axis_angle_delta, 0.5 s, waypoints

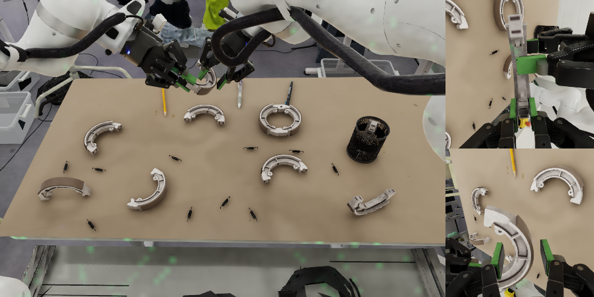R 554 43 190, -1 58 -81, 6 -81 -58, 46. L 502 92 221, -20 -79 -58, 1 -60 80, 14. Camera -124 -6 705, 66 2 -75, 1 -100 -2

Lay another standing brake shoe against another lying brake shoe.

right position: 0.0 0.1 0.0; rotation: 0.90 -0.19 -0.40 0.3; gripper: 0.6
left position: 0.0 0.0 0.0; rotation: -0.80 -0.56 -0.24 0.1; gripper: 0.0
